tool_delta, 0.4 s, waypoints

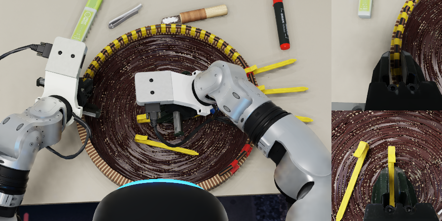R -23 847 315, -63 77 -7, -10 1 99, 7. L -149 818 370, 19 68 71, 97 0 -26, 14. Camera 864, -1 93 36, 100 1 0

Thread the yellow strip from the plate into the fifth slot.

R506491463484501520493 L500499500500501500486
